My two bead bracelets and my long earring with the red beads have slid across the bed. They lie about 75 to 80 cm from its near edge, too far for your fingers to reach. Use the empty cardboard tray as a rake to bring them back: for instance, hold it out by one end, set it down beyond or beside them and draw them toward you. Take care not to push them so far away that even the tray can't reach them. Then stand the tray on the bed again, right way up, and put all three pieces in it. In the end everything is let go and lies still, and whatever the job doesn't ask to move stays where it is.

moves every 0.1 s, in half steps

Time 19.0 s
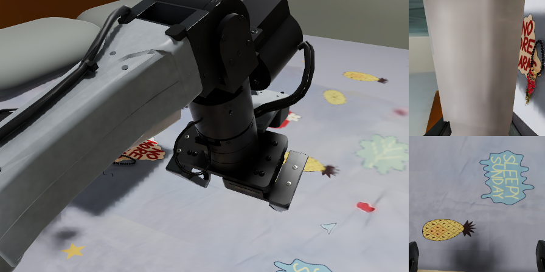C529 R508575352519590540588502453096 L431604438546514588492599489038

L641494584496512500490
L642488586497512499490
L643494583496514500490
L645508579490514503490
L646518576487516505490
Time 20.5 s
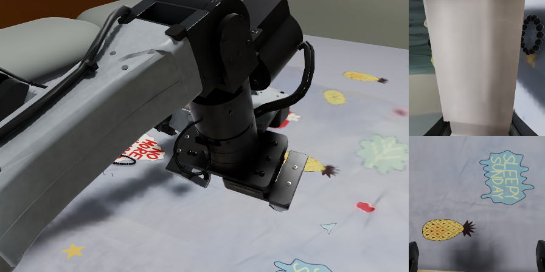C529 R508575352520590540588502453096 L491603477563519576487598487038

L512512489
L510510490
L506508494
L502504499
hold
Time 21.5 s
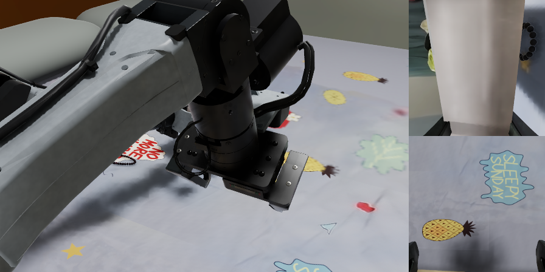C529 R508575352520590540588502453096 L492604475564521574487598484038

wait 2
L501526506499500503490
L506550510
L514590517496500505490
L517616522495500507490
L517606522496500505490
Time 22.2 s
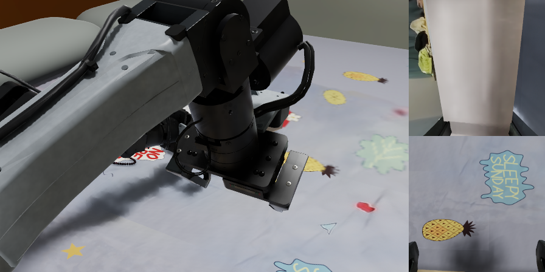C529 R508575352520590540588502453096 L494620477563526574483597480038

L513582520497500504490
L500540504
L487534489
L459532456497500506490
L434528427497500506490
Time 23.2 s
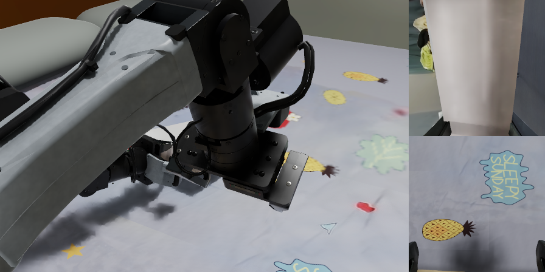C529 R508575352520590540588502453096 L476624457563523574486597482037

L404516391493502508490
L404516391495502507490
L403516389496502509490
L403516389496502509490
L403516389496502509490
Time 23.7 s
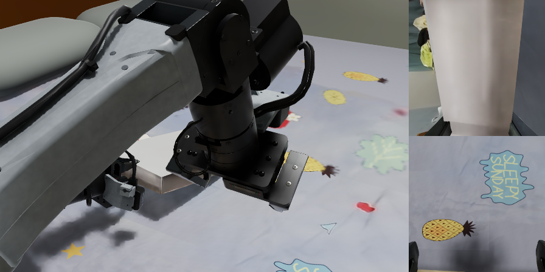C529 R508575352520590540588502453096 L458624436563524574486597481037

L403514389497502506490
L403514389497502506490
L404514391497502506490
L405512393497502506490
L421512409497502506490
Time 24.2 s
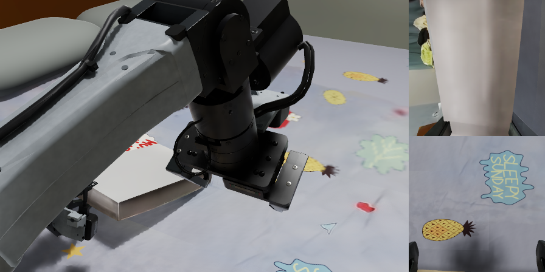C529 R508575352520590540588502453096 L440623415563524574484597481037

L436514426
L461500455499500503490
L476488474503500501490
L493442492507500492490
L504406500512500484490
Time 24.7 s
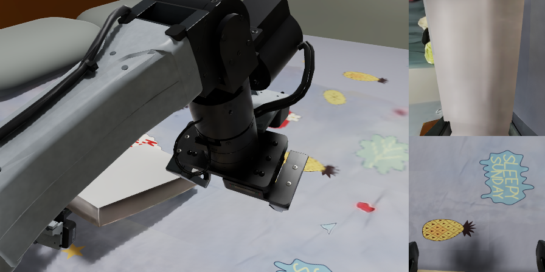C529 R508575352520590540588502453096 L435618409563521575487598484037

L523394503491500464490
L538400506470498446490
L549446498436500430490
L552482491412502421490
L553498489398502413490
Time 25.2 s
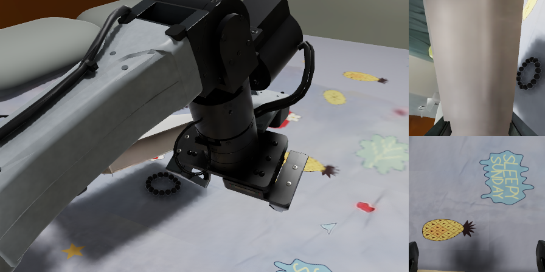C529 R508575352520590540588502453096 L443600411569510572519593468037

L555498492393502407490
L556490489391500403490
L556484489391498400490
L556484485389496400490
L554490481388496402490
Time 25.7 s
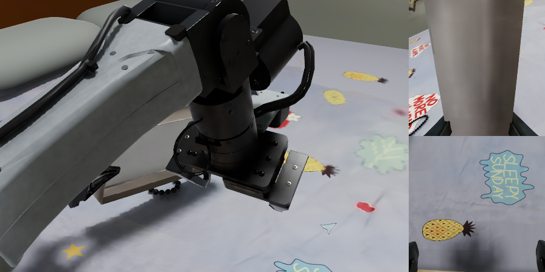C529 R508575352520590540588502453096 L456602409575517564560524423037

L552494478386494403490
L548498475385492406490
L547502474384492407490
L544504473383490410490
L544506473382490412490
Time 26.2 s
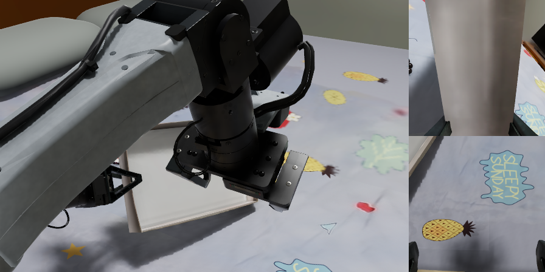C529 R508575352520590540588502453096 L465607404581521556557447437037

L543506471383492414490
L541500475393492420490
L537496477403494426490
L529486482426494438490
L523480485445498451490
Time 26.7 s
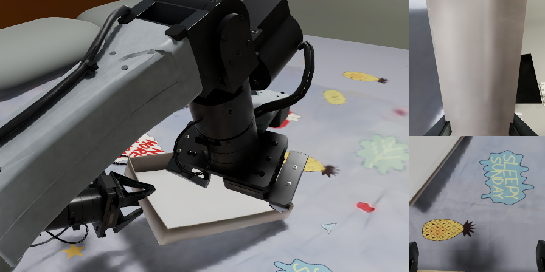C529 R508575352520590540588502453096 L473614399585521549526403497037

L515472489469498465490
L508472493485500477490
L506474494496502484490
L503478496501502490490
L503482496503502494490
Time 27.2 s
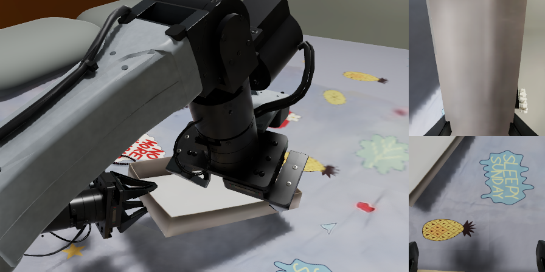C529 R508575352520590540588502453096 L474612398586518548515402509038

L503484496504502495490
L502486495504502495490
L502488495
L500492496
L499496498
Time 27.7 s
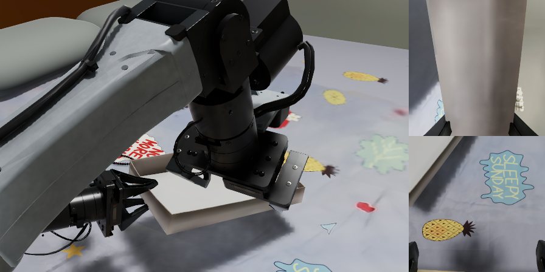C529 R508575352520590540588502453096 L474610398587515548513401508038

hold
hold
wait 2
L497526499499500503490
L497550499498500505490
L497584499497500506490
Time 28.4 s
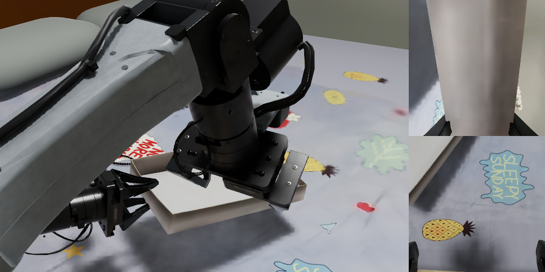C529 R508575352520590540588502453096 L475610398587513548511401506038

L495618498493500513490
L494608497494500510490
L494576497497500506490
L497540499497500506514
L496540500491500517500
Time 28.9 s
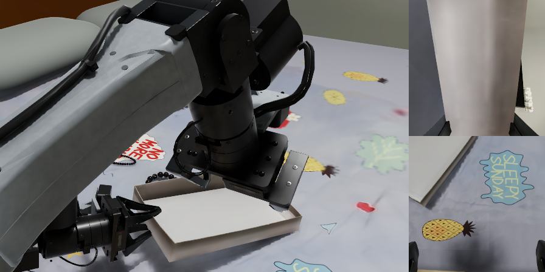C529 R508575352520590540588502453096 L475626398586518547516402509044

L497546499484500529513
L498552501480500539500
L496552500478500542508
L489562497474500547508
L473572488471500551507
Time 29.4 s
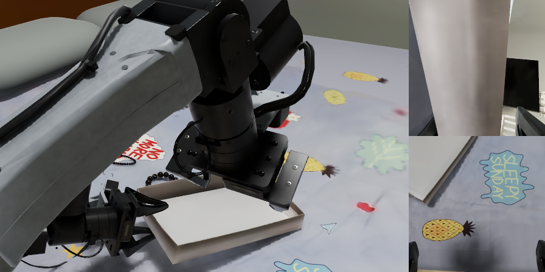C529 R508575352520590540588502453096 L477627399583533545529406516058

L459574480471498551500
L443564472475498549500
L437558469475498546500
L434542468476498543500
L433536466476498543500
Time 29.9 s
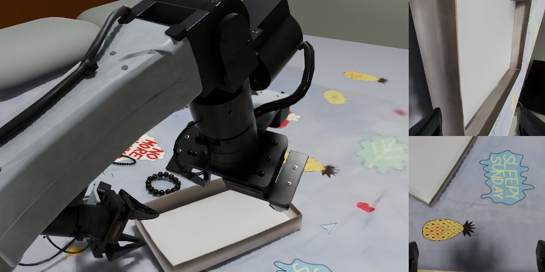C529 R508575352520590540588502453096 L470629395576551540545414525060

L439522470476498543500
L447510475477498545500
L456520479479498540500
L460536481482498533500
L460556481484498529500
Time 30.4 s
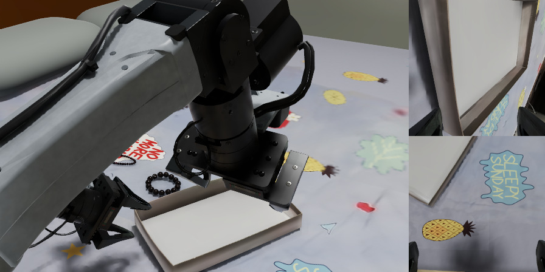C529 R508575352520590540588502453096 L467623393571560537553420529060

L463556484487498526500
L470546487488498520500
L473542488490498519500
L476536490491498517500
L482530492493498513500
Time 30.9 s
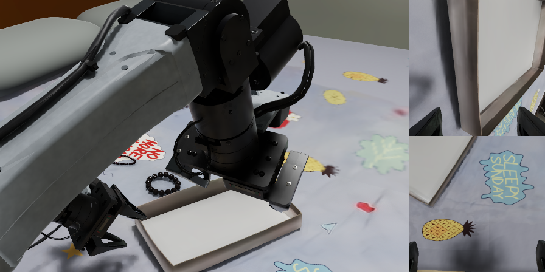C529 R508575352520590540588502453096 L464627391565567534559426532060

L487522493496500509500
L492516498497500506500
L495512498
L497508499
hold
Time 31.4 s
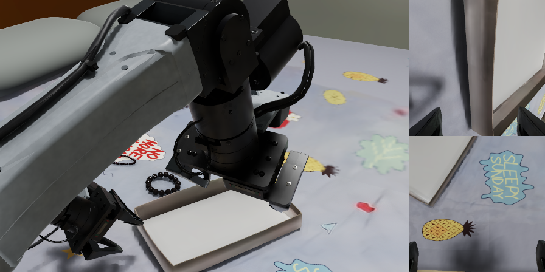C529 R508575352520590540588502453096 L463629391563570533562429534060

hold
hold
L506496522507512508500
L511494540512524516500
L523484579521548534500
L533470608533570546500
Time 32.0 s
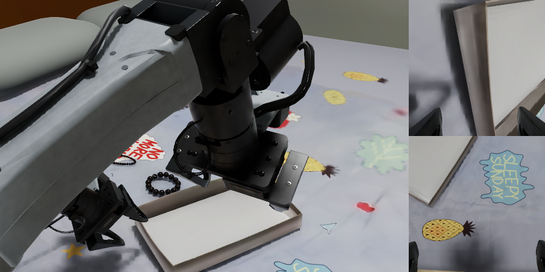C529 R508575352520590540588502453096 L464631396559575530570434527060

L537466624538588556494
L530476619540600567494
L519488608539606574494
L510496604538608580500
L500500590533598575500
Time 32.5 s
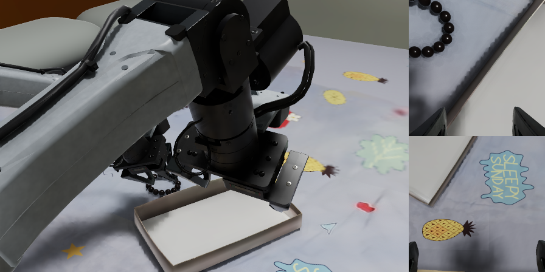C529 R508575352520590540588502453096 L476623428543587524587467463053

L491500578529588573500
L478504551522568559500
L474504535514552549500
L467508514505532534500
L472504507501518522500
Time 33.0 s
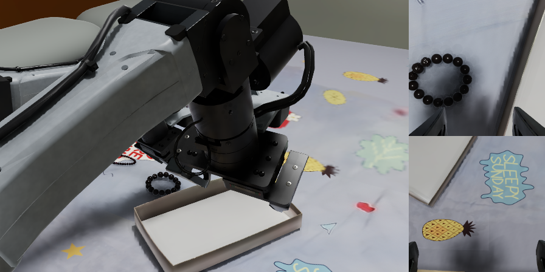C529 R508575352520590540588502453096 L478623439527593523571497430053

L475506500498508513500
L484500504499504507500
L491498508
L491496509
L494496510
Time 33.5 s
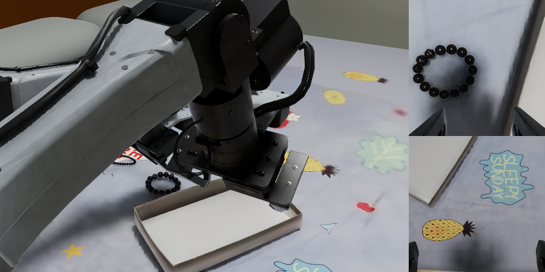C529 R508575352520590540588502453096 L475623439523595522569500428053

L497498506
hold
hold
hold
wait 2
L511522512501498497500
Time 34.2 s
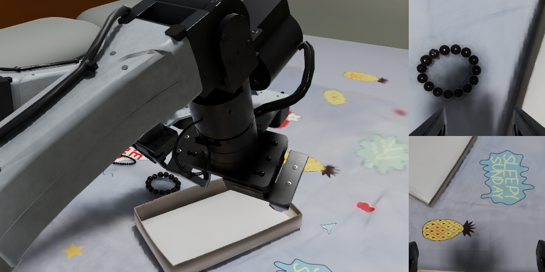C529 R508575352520590540588502453096 L475623440523595522569500428053

L521544525501494497500
L530580538500492500500
L534604545498492501500
L524594535495492503500
L513572523493494504500
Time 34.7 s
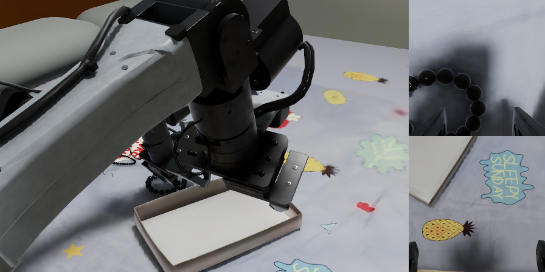C529 R508575352520590540588502453096 L480641445519596520571500429053

L505534513
L499512507
L497508502
L497512502
L496516500
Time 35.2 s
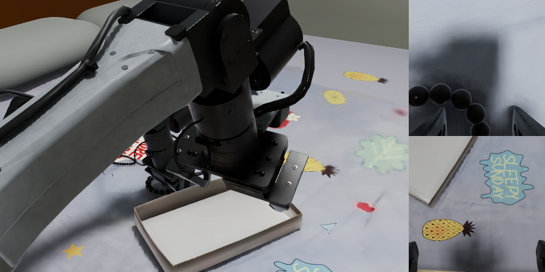C529 R508575352520590540588502453096 L481644446519596519571500430053

L496522500
L496522500
L496522500
L495522498
L494522497
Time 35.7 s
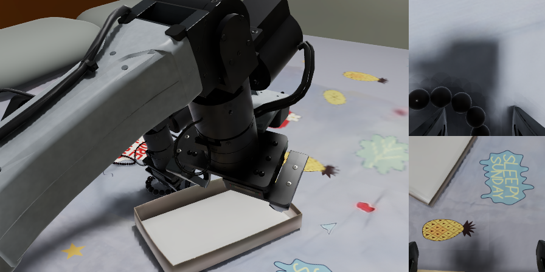C529 R508575352520590540588502453096 L481644446520596520571500430053

L491522496
L491522496
L491522496
L491522496
L491520496
L491520496
L491522496
L491522496
L491520496
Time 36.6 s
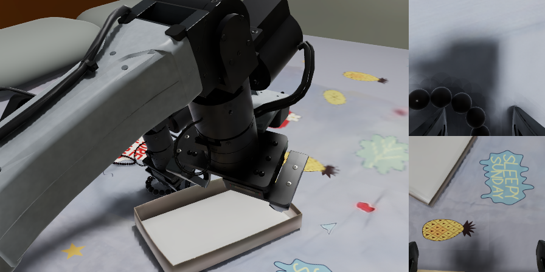C529 R508575352520590540588502453097 L481644446520596521571500430053

L491520496497498504460
L491520496497498504460
L489522492496498505465
L488520491493498504484
L489520488493498504485
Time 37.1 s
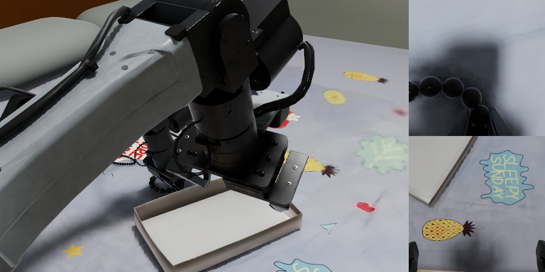C529 R508575352520590540588502453097 L481644447521595523572501430015

L489520488493498504485
L490520490494498506485
L487496489497498502490
L486472487498498501490
L484424484503498494490
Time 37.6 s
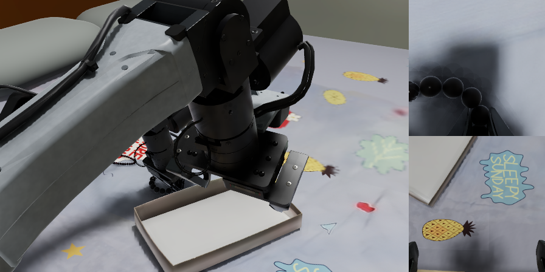C529 R508575352520590540588502453097 L481644447521595523572501431015

L482374480509498488490
L483340482514500483490
L495310496521500477490
L501330502521500477490
L497368499516500484490
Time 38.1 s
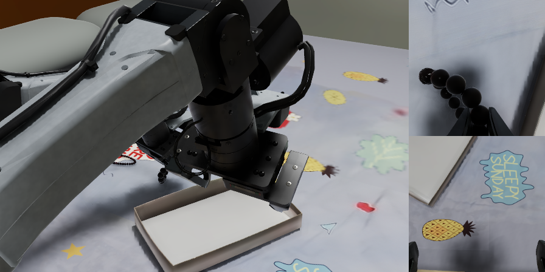C529 R508575352520590540588502453097 L478625445527592528572500431015

L497416499510500490490
L499440498505500493490
L500442500507500492490
L504442503507500492490
L505442504509500491490
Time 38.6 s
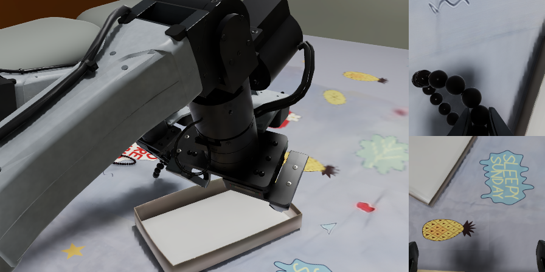C529 R508575352520590540588502453097 L478623444526592528572500431015

L505442504509500491490
L505448504509500491490
L502456503507500492490
L501464502506500494490
L501480502
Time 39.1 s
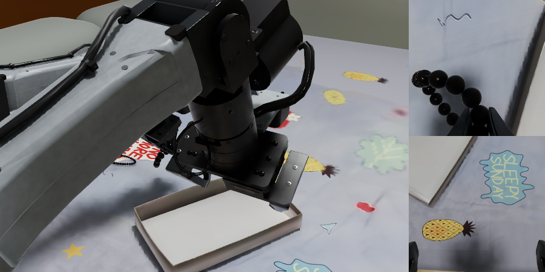C529 R508575352520590540588502453097 L478616445529590531572500431015

hold
L502510499
L502512499
L502512499
L502510499
L502510499
L502510499
L502510499
L502510499
L502510499
L523508485501504497490
L548508471503510494490
L592508444510518485490
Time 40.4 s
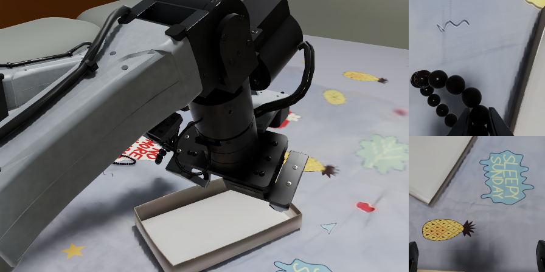C529 R508575352520590540588502453097 L481615444532589533571500430015

L633506414513528479490
L662496396519534473490
L676472397523534464490
L667478413523530464490
L653500426520528466490
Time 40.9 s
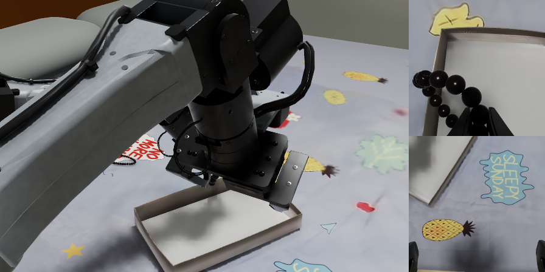C529 R508575352520590540588502453097 L510615423552579532554499416015

L613556457513518479490
L583598481506512490490
L551618501502506499490
L532626505
L522602506499502503490
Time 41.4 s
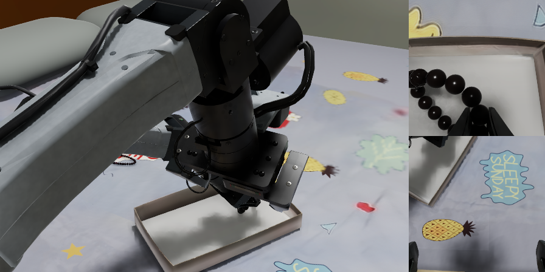C529 R508575352520590540588502453097 L523632418557577530548499412015

L515582506
L512552505500502500524
L505536502501502502524
L500534500499502503520
L503526501
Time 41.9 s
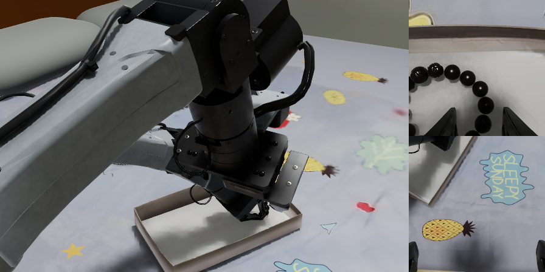C529 R508575352520590540588502453097 L524638419557577530548499412037

L503524501
L502526499
L502522499
L500514500
L499508498
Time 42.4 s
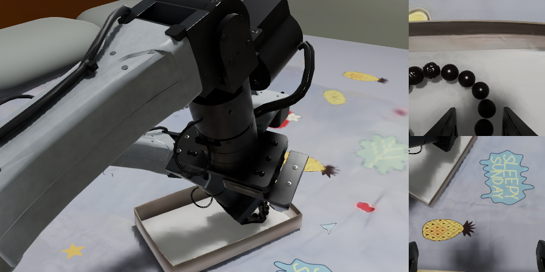C529 R508575352520590540588502453097 L525640419557577530547499412037

L499506498
L498506497
L496508497
L496506497
L496506497
L496506497
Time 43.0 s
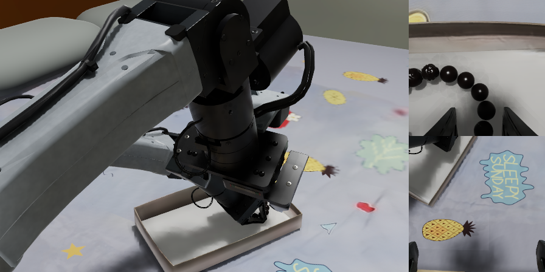C529 R508575352520590540588502453097 L525640419558576530547499412037

L496506497
L496506497
L496506497
L496504497
L494478497500498500500
L494452497501498497500
L480412505503494494500
L465372511506488490500
L424368540508466489500
L396366577509444483500
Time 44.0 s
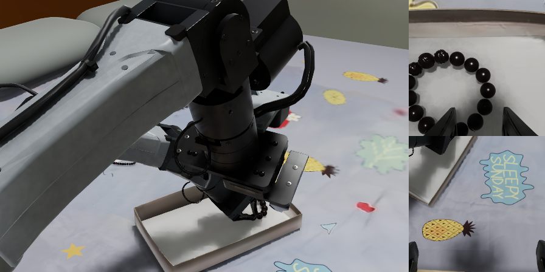C529 R508575352520590540588502453097 L518635418554578531551499414037

L364388613511424482500
L351410636513412482500
L346426639514408483506
L348432633515406485506
L348428626516408484505
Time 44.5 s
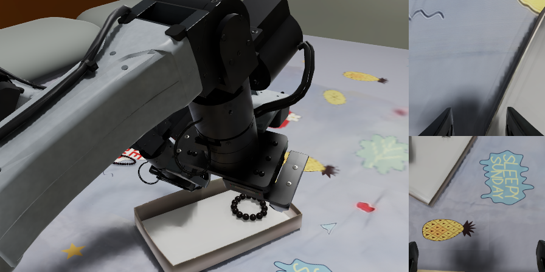C529 R508575352520590540588502453097 L490632437533579552584500445043

L345424624516406484500
L336426621515406487500
L330428618515406489500
L331430615516406491500
L334430616517408493500
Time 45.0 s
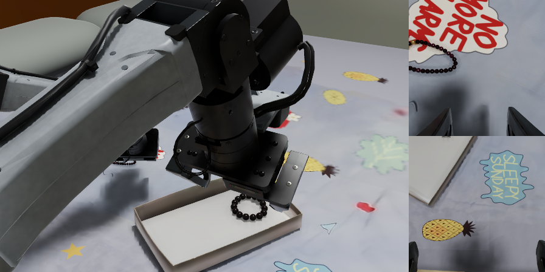C529 R508575352520590540588502453097 L456628461499576565600499503044

L349448603513414495505
L360476585507422501505
L389490555504440503500
L417486535503454505500
L449476515505470504500
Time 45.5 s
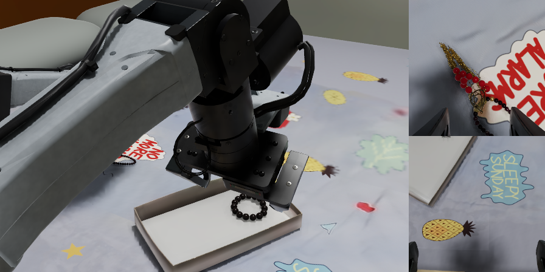C529 R508575352520590540588502453097 L435627476475576560591497542049

L471468509508482502500
L483468503508488502500
L487468505508492502500
L489468504509492504500
L490466506509494504500
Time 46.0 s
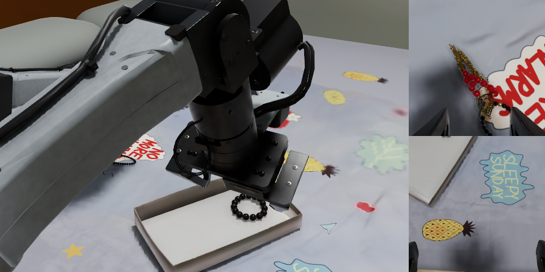C529 R508575352520590540588502453097 L433627476472576559589498545049

L492466507508494502500
L495470507507496501500
L498478505506498499500
L498490501
L500496500
